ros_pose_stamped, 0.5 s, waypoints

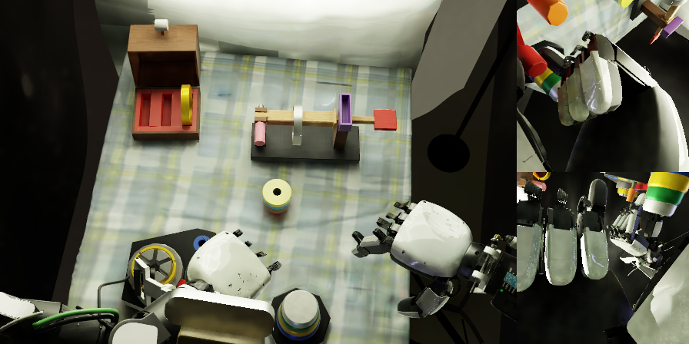R 319 -204 61, -39 65 -65, -70 -67 -25, 79, tips 40 125 69, 42 19 77, 27 75 4, 41 71 -10, 53 70 -27. L 258 6 62, -11 -20 -97, 83 -56 2, 19, tips 20 -93 80, 19 -47 81, 19 -74 17, 37 -73 8, 51 -74 -6. Camera 11 -50 1016, 43 4 -90, 8 -100 0
right_pose: {position: {x: 0.3190, y: -0.2041, z: 0.0614}, orientation: {x: -0.854, y: 0.309, z: 0.325, w: 0.265}}
right_gripper: {position: 0.0789}
right_thumb: {thumb_x: 0.0401, thumb_y: 0.1247, thumb_z: 0.0692}
right_index: {index_x: 0.0417, index_y: 0.0188, index_z: 0.0773}
right_middle: {middle_x: 0.0268, middle_y: 0.0747, middle_z: 0.0042}
right_ring: {ring_x: 0.0414, ring_y: 0.0712, ring_z: -0.0103}
right_little: {little_x: 0.0527, little_y: 0.0695, little_z: -0.0268}
left_pose: {position: {x: 0.2584, y: 0.0063, z: 0.0622}, orientation: {x: 0.877, y: 0.467, z: -0.095, w: 0.064}}
left_gripper: {position: 0.0188}
left_thumb: {thumb_x: 0.0198, thumb_y: -0.0930, thumb_z: 0.0801}
left_index: {index_x: 0.0193, index_y: -0.0474, index_z: 0.0812}
left_middle: {middle_x: 0.0192, middle_y: -0.0736, middle_z: 0.0173}
left_ring: {ring_x: 0.0368, ring_y: -0.0734, ring_z: 0.0081}
left_little: {little_x: 0.0512, little_y: -0.0745, little_z: -0.0061}

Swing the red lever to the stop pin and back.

right_pose: {position: {x: 0.3191, y: -0.2040, z: 0.0617}, orientation: {x: -0.854, y: 0.309, z: 0.325, w: 0.266}}
right_gripper: {position: 0.0775}
right_index: {index_x: 0.0416, index_y: 0.0186, index_z: 0.0774}
left_pose: {position: {x: 0.2255, y: 0.0264, z: 0.0621}, orientation: {x: 0.925, y: 0.362, z: -0.110, w: 0.042}}
left_gripper: {position: 0.0000}
